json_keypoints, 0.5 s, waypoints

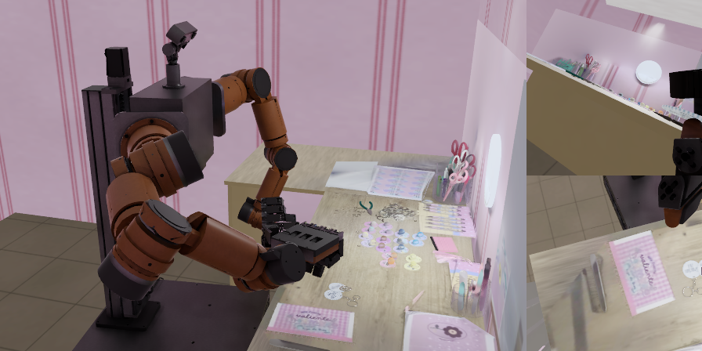R 470 -368 126, -17 15 -97, -89 -44 9, 50, tips -96 -74 149, -103 -125 153, -80 -143 150, -37 -90 43, -19 -109 34. L 429 92 30, 99 -10 -7, 3 -40 92, 0, tips -101 87 135, -85 95 132, -44 81 110, -37 91 42, -18 109 34. Base. Camera 581 -1640 856, -15 93 -34, 99 16 0
{"right": {"points": [490.7, -386.0, 242.8, 501.8, -352.3, 122.9, 438.9, -383.5, 129.0], "thumb": [-95.8, -73.8, 148.9], "index": [-103.1, -124.6, 153.3], "middle": [-80.0, -143.4, 150.1], "ring": [-36.8, -90.2, 43.4], "little": [-19.1, -109.0, 34.4]}, "left": {"points": [310.0, 103.4, 39.1, 429.3, 87.6, 39.3, 428.7, 95.5, 20.8], "thumb": [-101.5, 86.5, 135.4], "index": [-84.7, 95.4, 132.2], "middle": [-43.6, 80.8, 109.5], "ring": [-37.3, 90.6, 41.6], "little": [-18.5, 109.0, 34.0]}, "base": [0.0, 0.0, 0.000]}

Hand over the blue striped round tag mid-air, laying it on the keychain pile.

{"right": {"points": [490.7, -386.0, 242.8, 501.4, -352.5, 122.9, 439.3, -383.3, 128.9], "thumb": [-95.4, -73.8, 148.9], "index": [-103.7, -125.3, 153.4], "middle": [-80.2, -143.7, 150.2], "ring": [-37.0, -90.3, 43.2], "little": [-19.3, -109.2, 34.2]}, "left": {"points": [333.1, 104.6, 139.3, 435.5, 101.2, 76.0, 425.2, 111.1, 62.0], "thumb": [-101.1, 86.3, 135.7], "index": [-84.5, 95.1, 132.0], "middle": [-43.8, 81.1, 109.7], "ring": [-37.2, 90.7, 42.4], "little": [-18.4, 109.2, 34.7]}}
